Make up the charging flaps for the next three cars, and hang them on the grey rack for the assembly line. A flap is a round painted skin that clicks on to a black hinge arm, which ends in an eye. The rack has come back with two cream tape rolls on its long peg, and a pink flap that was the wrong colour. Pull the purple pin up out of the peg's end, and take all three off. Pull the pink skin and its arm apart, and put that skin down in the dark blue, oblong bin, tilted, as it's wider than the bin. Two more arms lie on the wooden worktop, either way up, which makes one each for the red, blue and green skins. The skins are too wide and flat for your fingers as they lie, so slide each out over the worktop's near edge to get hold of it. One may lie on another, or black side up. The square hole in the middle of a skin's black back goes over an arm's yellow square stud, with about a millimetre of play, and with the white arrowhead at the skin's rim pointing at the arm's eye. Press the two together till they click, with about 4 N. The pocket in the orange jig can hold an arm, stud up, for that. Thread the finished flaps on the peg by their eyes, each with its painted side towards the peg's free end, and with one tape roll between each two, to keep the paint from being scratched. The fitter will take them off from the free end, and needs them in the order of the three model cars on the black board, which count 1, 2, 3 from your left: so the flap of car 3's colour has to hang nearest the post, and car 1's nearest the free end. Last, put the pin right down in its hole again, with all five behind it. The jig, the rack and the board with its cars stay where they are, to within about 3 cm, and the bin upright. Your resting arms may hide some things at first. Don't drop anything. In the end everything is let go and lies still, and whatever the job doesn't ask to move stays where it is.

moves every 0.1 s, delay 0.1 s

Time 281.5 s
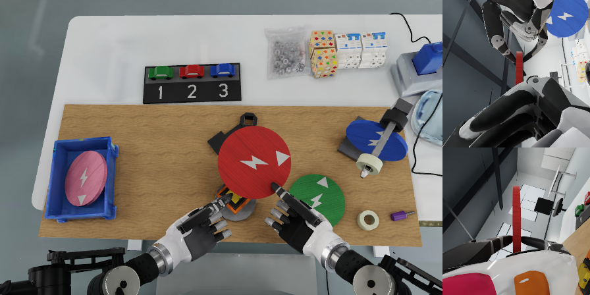C569 R518662294436477573505594535009e604639218 L497665288573471563506593536029e401621239

hold
hold
hold
R497513499493488499496 L487500486
R494526498487476497496 L475500471
R499530504486473494496 L467504463
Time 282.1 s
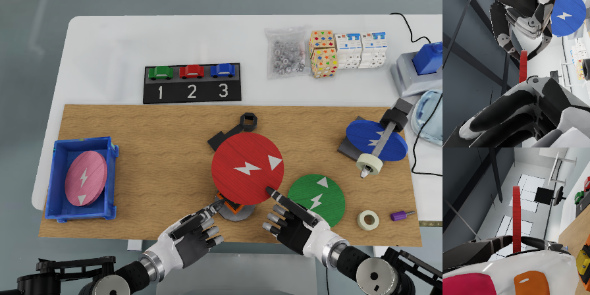C569 R516666292427482566500596527009e604635222 L493665283572471562506593537029e398619235

R498529505486474494496 L465503464
R496528505487476495496 L477503479
R495529504488477495496e475476549 L490503494e495496487
R495529503493485497496e476483538 Le499502492
R499528506498493498496 L499504496
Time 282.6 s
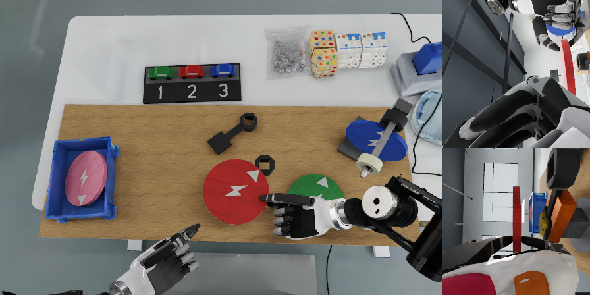C569 R514682292405500530501600502009e601623242 L483665273572471563505593537029e391612226

R498520501 L500502498
R499512500
R499504500e497495505
R500503499e498494505
hold
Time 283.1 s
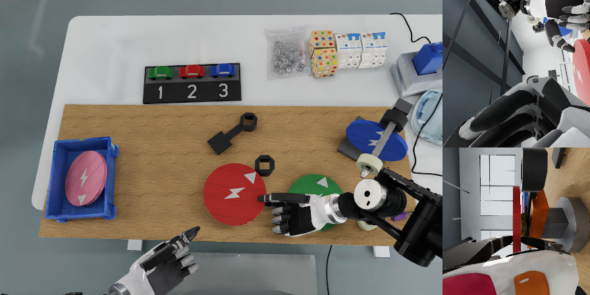C569 R513690293403501526501600500009e596622248 L483666273572472563505593536029e391612226

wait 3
R501499501
R502499501
R501500501
R501501500e497490507
R500502500e496488509
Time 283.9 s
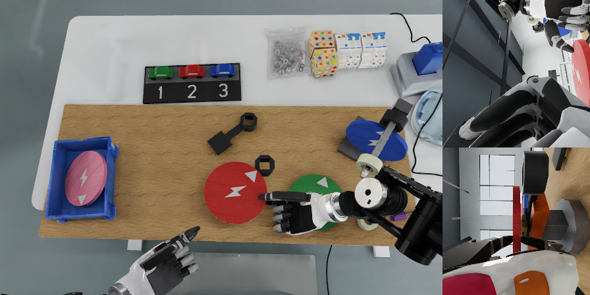C569 R514690293403501526501600501009e596621248 L483666273572472563505593536029e391612226

R501502502
hold
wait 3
R499501499
R498502499
R499503499
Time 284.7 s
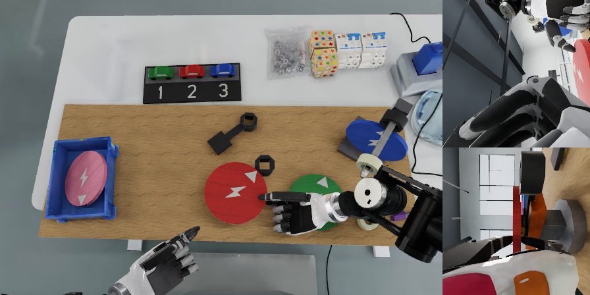C569 R514690293403501526502600501009e594619251 L483666273572472563505593536030e391612226

R500504499e495495506
R500505499e494493507
R500503501
R500504500
R500504500
